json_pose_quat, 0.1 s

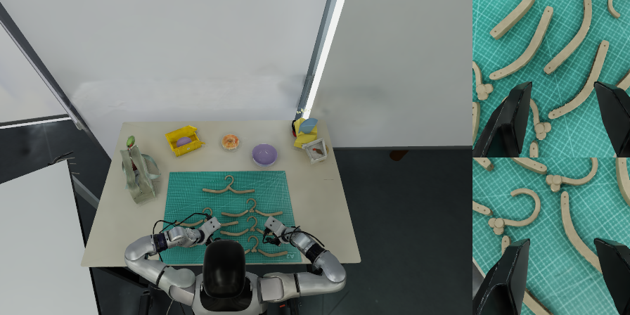R 228 -170 78, 30 46 -83, 82 -57 -2, 51. L 231 58 79, 32 -54 -78, -85 -52 1, 51. Camera -107 -23 1179, 55 -1 -84, -1 -100 0
{"right": {"position": [0.228, -0.170, 0.078], "rotation": [0.142, -0.850, -0.439, -0.252], "gripper": 0.051}, "left": {"position": [0.231, 0.058, 0.079], "rotation": [0.169, 0.823, -0.459, 0.288], "gripper": 0.051}}

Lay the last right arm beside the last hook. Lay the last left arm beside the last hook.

{"right": {"position": [0.274, -0.189, 0.105], "rotation": [0.151, -0.848, -0.408, -0.304], "gripper": 0.052}, "left": {"position": [0.273, 0.115, 0.107], "rotation": [0.170, 0.828, -0.421, 0.330], "gripper": 0.052}}
